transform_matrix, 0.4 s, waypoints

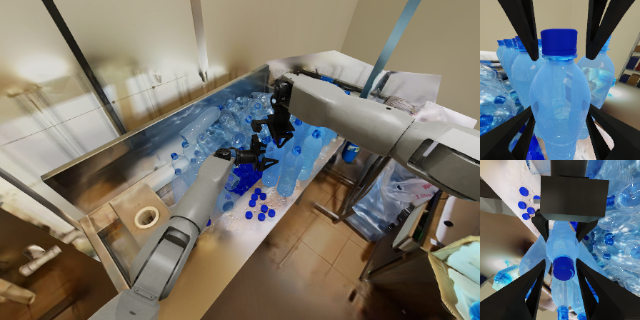R 717 -88 269, 0 0 -100, 98 21 0, 51. L 720 -84 185, 14 -99 -8, -99 -14 -1, 72. Base. Head 0 49. Camera 158 61 774, 67 -1 -74, -1 -100 0
right matrix: -0.206 0.979 0.000 0.717 0.979 0.206 -0.003 -0.088 -0.003 0.000 -1.000 0.269; gripper: 0.051
left matrix: 0.004 -0.990 0.144 0.720 -0.084 -0.143 -0.986 -0.084 0.996 -0.009 -0.084 0.185; gripper: 0.072
base: 0.000 0.000 0.000
head: 0.000 0.849

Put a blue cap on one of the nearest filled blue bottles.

right matrix: -0.213 0.977 -0.002 0.716 0.977 0.213 -0.004 -0.087 -0.003 -0.003 -1.000 0.284; gripper: 0.052
left matrix: 0.005 -0.990 0.141 0.720 -0.084 -0.141 -0.986 -0.084 0.996 -0.007 -0.084 0.188; gripper: 0.032
